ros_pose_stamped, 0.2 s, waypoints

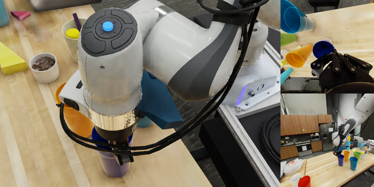R 371 164 146, 0 -8 -100, 0 100 -8, 2. Camera 435 490 732, -21 -60 -77, -94 33 0
pose: {position: {x: 0.3711, y: 0.1642, z: 0.1455}, orientation: {x: 0.001, y: 0.999, z: -0.040, w: 0.000}}
gripper: {position: 0.0023}

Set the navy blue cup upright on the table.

pose: {position: {x: 0.3702, y: 0.1615, z: 0.1447}, orientation: {x: 0.001, y: 0.999, z: -0.044, w: -0.001}}
gripper: {position: 0.0323}
